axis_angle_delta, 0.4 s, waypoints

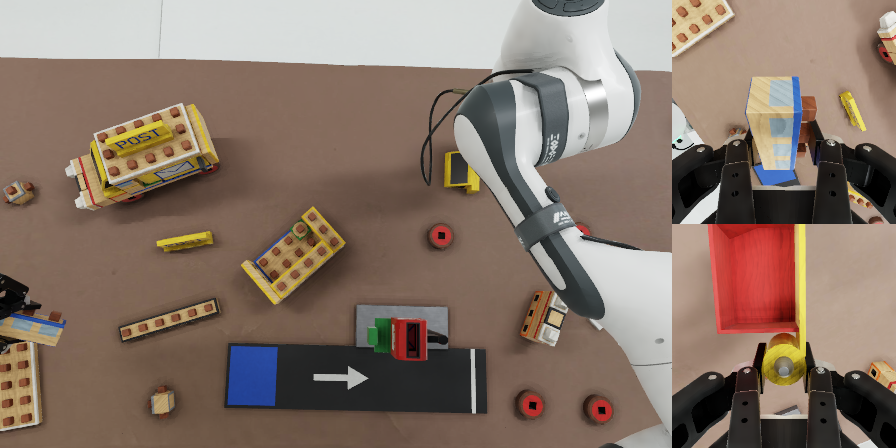R 681 -271 159, -17 -13 -98, -36 -91 18, 31. L 409 427 257, 1 -4 -100, 94 -33 3, 44. Camera 450 10 878, 15 -2 -99, 0 -100 2

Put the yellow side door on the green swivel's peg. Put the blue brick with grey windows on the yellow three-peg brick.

right position: -1.5 2.8 0.9; rotation: 0.29 0.14 0.95 17.5; gripper: 0.0
left position: -1.9 -1.8 3.6; rotation: 0.51 0.11 -0.85 5.0; gripper: 0.4
